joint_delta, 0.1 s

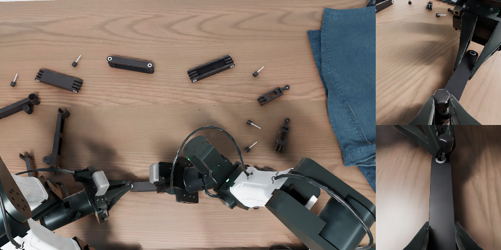R joints 49 106 36 25 -34 -29, 190 101 29, -1 81 -59, 100 2 0, 19. L joints 33 108 22 -33 72 109, 188 184 46, 43 -87 -26, -86 -48 19, 13. Camera 30 19 907, 34 1 -94, -2 -100 -2

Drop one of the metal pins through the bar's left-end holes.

R499501499505492495487 L497528511495497506498
